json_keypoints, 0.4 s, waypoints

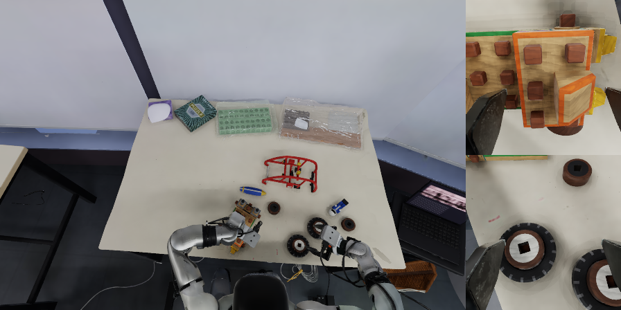R 242 -218 100, 37 68 -63, 87 -49 -1, 80. L 250 64 74, -1 2 -100, -87 49 2, 80. Camera 71 60 1021, 48 2 -88, 4 -100 0
{"right": {"points": [197.3, -299.9, 176.3, 198.2, -194.1, 100.7, 285.7, -242.7, 100.0]}, "left": {"points": [251.6, 61.4, 193.6, 206.7, 88.4, 74.6, 293.9, 39.4, 72.6]}}

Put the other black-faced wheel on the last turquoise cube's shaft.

{"right": {"points": [197.3, -299.8, 176.2, 197.9, -193.8, 100.7, 286.1, -242.7, 100.0]}, "left": {"points": [248.7, 56.7, 175.8, 210.0, 91.5, 56.5, 298.4, 42.9, 56.3]}}
